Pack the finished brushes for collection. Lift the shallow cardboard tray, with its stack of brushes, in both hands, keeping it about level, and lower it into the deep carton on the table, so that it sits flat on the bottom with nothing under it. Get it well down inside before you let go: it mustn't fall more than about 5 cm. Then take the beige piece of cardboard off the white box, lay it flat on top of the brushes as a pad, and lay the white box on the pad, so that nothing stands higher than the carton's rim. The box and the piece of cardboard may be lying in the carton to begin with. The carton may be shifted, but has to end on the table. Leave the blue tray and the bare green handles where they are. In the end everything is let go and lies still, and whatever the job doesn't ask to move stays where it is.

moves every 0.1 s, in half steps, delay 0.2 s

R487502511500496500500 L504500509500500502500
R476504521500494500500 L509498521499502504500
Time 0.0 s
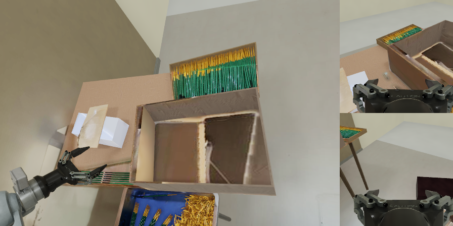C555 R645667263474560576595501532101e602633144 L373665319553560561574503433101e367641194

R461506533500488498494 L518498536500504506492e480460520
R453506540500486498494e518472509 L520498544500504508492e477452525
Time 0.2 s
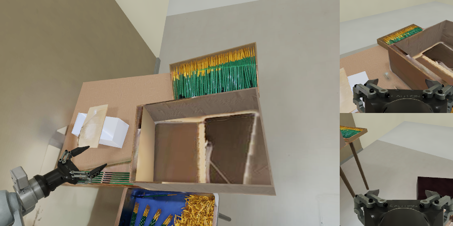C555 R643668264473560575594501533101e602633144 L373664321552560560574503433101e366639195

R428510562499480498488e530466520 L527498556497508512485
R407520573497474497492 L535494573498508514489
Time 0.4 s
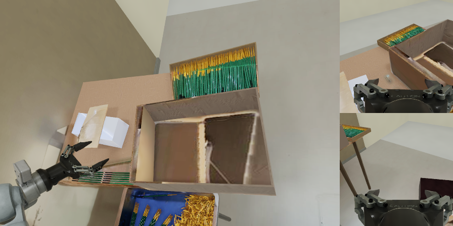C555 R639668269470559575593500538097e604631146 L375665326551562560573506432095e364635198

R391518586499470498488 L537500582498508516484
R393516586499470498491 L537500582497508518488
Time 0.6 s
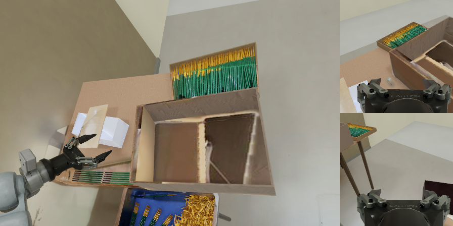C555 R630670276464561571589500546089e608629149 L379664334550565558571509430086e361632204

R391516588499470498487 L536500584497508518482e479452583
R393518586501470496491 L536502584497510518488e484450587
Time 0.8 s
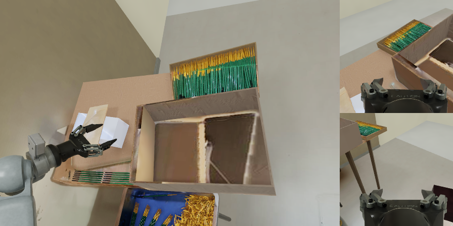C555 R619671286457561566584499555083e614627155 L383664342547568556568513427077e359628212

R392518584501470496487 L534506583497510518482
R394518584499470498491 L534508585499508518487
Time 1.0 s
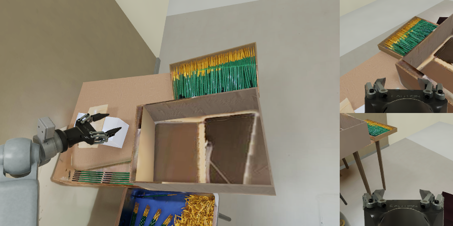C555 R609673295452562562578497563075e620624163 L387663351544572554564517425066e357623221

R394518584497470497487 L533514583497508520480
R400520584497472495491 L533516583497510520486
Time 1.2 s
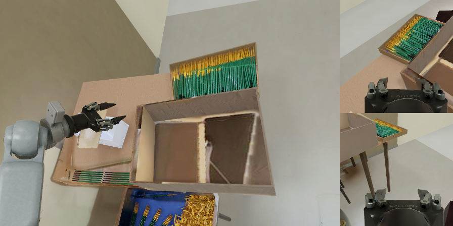C555 R597675304446562556570497571067e625619174 L391664360541574553560521423056e357618231

R401520582499472496488 L533518583497510520480
R403522582499472498491 L531520582496508522486
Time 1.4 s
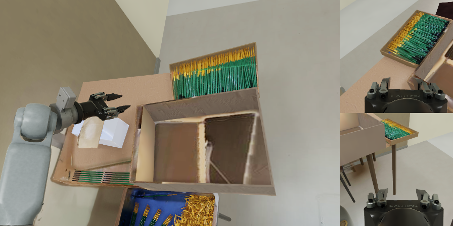C555 R586676313441563550562496578060e630613188 L395665369538578550555525420044e358614241

R403524582497472497487 L533522583498510522479
R404526583497472495491 L531526582498510522486
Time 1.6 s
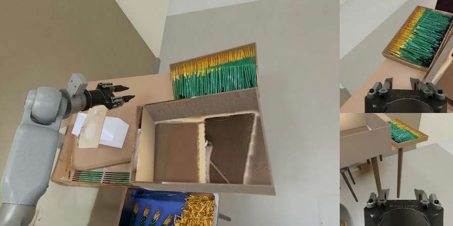C555 R575677322436563544553496584053e631607204 L398667377533581548550528418032e361610252

R403526582499474496486 L529532580498510524491
R402524584499474496490 L531532580498510524500
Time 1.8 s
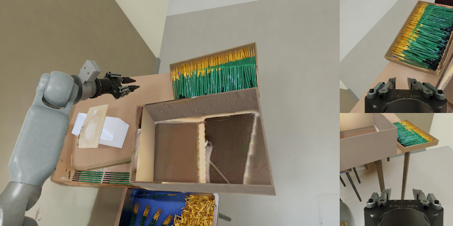C555 R564680330433565536544496590046e630603220 L402670386529584547545531416020e365606262

R401524582499474496484 L530538578498512524500
R398522583501476496489 L526540577497512526500
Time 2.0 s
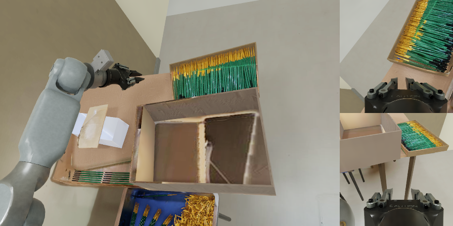C555 R554682339430566529535496594037e626602236 L406673394523586545538534414018e370604272

R397526579500476498485 L524548574497510526500
R396526577499476498490 L527550573497510526500
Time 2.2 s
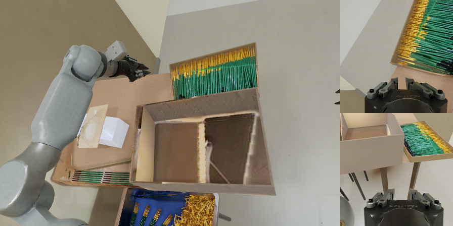C555 R542684347429567522525495597028e619602251 L409677402517589543530537412018e378602282

R396530575499478496494 L520556567497510528500
R392528574501480496500 L519554563497512526500
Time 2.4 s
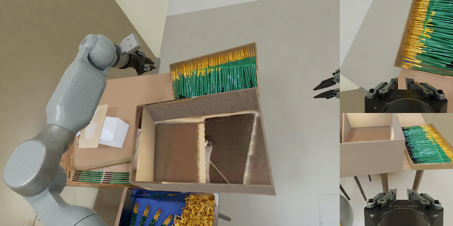C555 R531687354428568514516496599020e610604264 L413682409510590542523539411018e386602291

R392532565500482498500 L516552552498510522500
R392534561500484498500 L509548544499508520500
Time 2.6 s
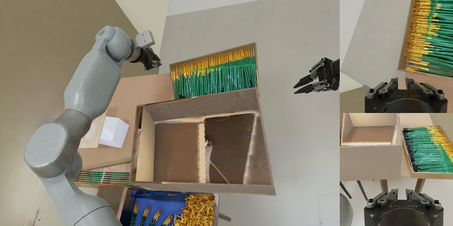C555 R519690361428569508507496600018e598608275 L416688416504591541514540409018e395604298

R406534546500488498500 L506540534499506518500
R419530535500490498500 L505534528498504516500
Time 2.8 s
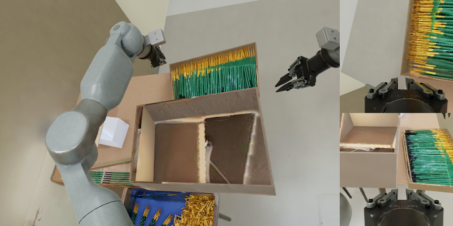C555 R507694366428569503500496600018e586612283 L418693420499592540508540409018e403606303

R447524523 L501524521499504510500
R459518516502498500500 L498518514500502508500
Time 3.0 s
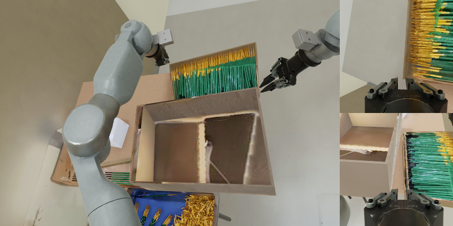C555 R498697369428569499496496600018e576617288 L419697423494592540504540408018e409609306

R485510509 L494508507
R495502503
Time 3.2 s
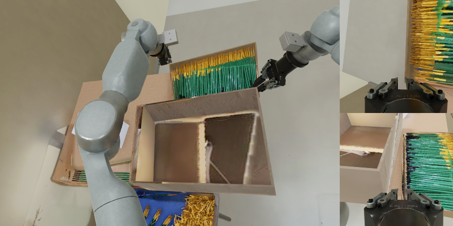C555 R493699371428569499495496600018e571619290 L419699425492592539502540408018e412610308

hold
hold
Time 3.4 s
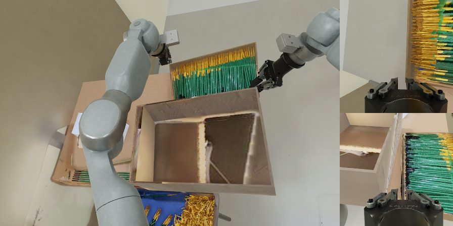C555 R493699371428569499495496600018e569620290 L420699425492592539502540408018e413611308

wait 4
R498508500 L506506500
R498516500500502500500 L513510497500502500500
R492522498 L514518495
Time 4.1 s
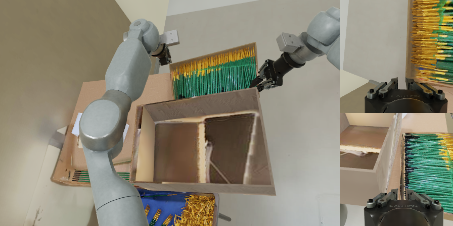C555 R493699371428569499495495600018e569620290 L419699425491591540502540408018e413611308

R488524497 L509522496
R488524497498500500494 L504524499
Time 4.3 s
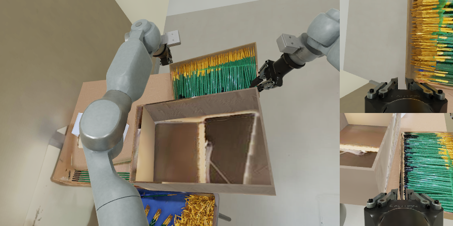C555 R492701371428569500496495600018e569621290 L421701425491591540501540408018e413611308

R490524499498500500494 L504522501
R492522498500500500491 L504520501
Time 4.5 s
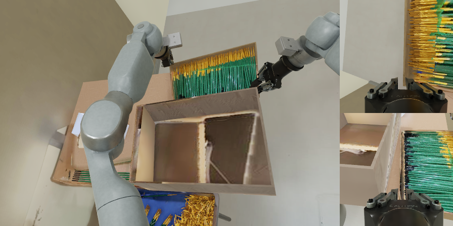C555 R491703371428569500496496600017e568622290 L421703424491591540501540408018e414612308

R492520498500500500494 L504518501
R494518499 L506514500500500498493
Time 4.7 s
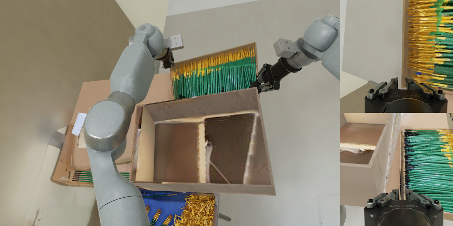C555 R490705371428569500496496600011e567624290 L420706424491591540501540408018e414614309

R494518500 L508512500499500498493
R498512501500500498493 L509510498499502498484
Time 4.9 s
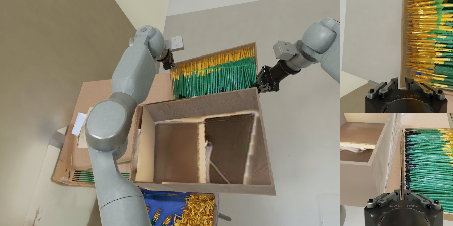C555 R489706371428569499495496600007e566625290 L420707425490591540501540408016e415614309

R500508502500500498493 L511506499499502498487
R499504504 L511504499500502498492
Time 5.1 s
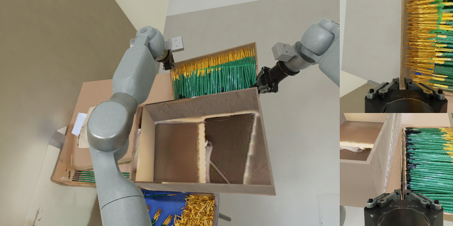C555 R489708370428569499495496600003e565625291 L420708425491591540501540408008e415615309

R500504502 L511504499500500498492
R500504502 L511504499499502498492
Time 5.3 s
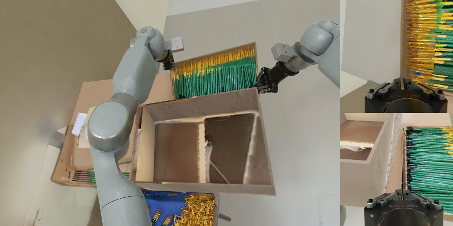C555 R489708370428569499495496600003e565625291 L420708425491591540501540408008e415615309

R500504502 L511504499
R500504502 L511502499
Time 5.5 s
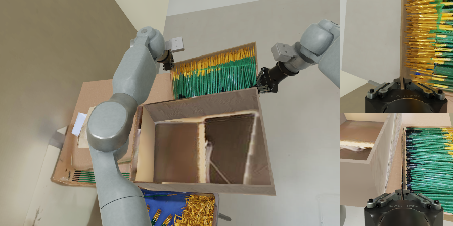C555 R489708370428569499495496600003e565625291 L420708425491591540501540408008e415615309

R500504502 L511502499
R500504502 L509504498
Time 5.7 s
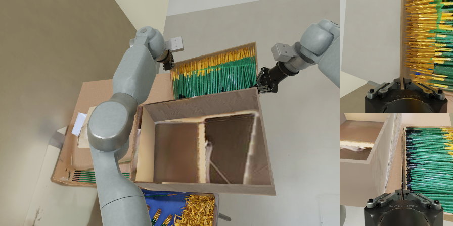C555 R489708371428569499495496600003e565625291 L420708425491591540501540408008e415615309

R500504502 L509502498
R502490500 L506490500
R504476501497502497497 L502476500
R504460501495500497497 L504460501
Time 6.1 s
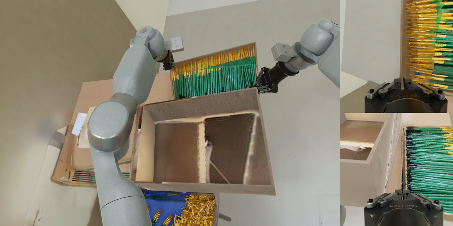C555 R489707370428570499495496600003e565625291 L420708425491591539501540408008e415615309

R500448506497500497497 L502446507
R497464505 L499462506
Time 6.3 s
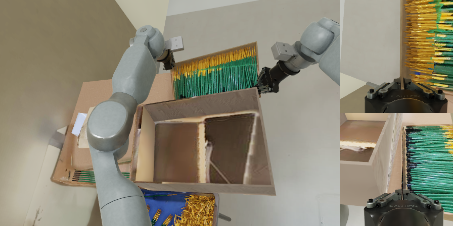C555 R490705370430571497495499600003e566623291 L421705424492592538500538408008e415613309

R495484503 L497482505
R494494500 L496494501
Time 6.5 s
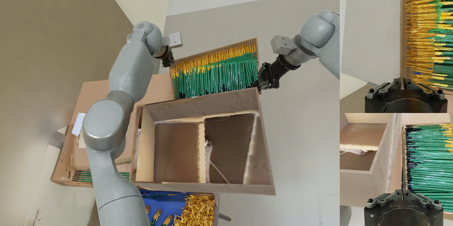C555 R491701371431572497495499600003e566621291 L421701424492592539501539408008e414612308

R494494500 L497494503
R494494500 L497492503
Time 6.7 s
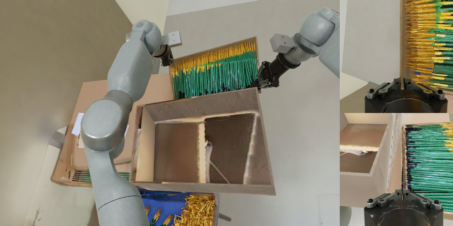C555 R491701370431572497495500600003e566620291 L421701424492592539501539408008e414611308

R494494500 L497492503
R494494500 L497492503
R496494501 L499494504
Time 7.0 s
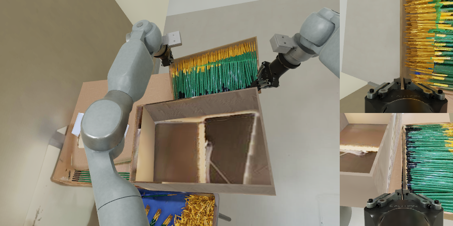C555 R491701370431572497495500600003e566620291 L421701424492592539500539408008e414611308

R498496501 L500496502
hold
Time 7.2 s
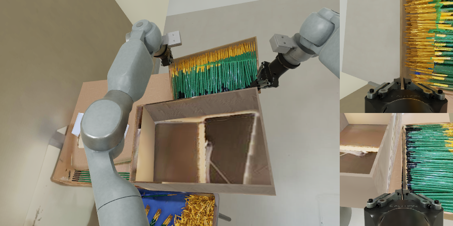C555 R490701370430572497495500600003e566620291 L421701424492592539500539408008e414611308

hold
hold
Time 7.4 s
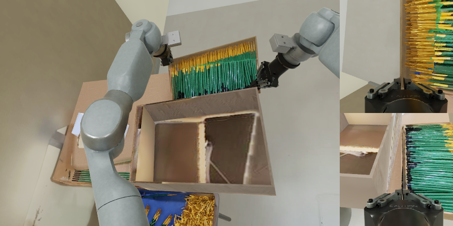C555 R490700370430572497495500600003e566620291 L421701424492592539500539408008e414611308

hold
R500488500 L502488500
R500476500 L502478500
R502456500 L504458501
R504444499 L504446499
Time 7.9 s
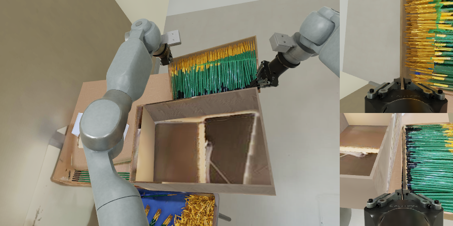C555 R490698371430572497495499600003e566619291 L421698425492592539501540408008e413610308

R504426499 L506426500
R507414498 L507416498
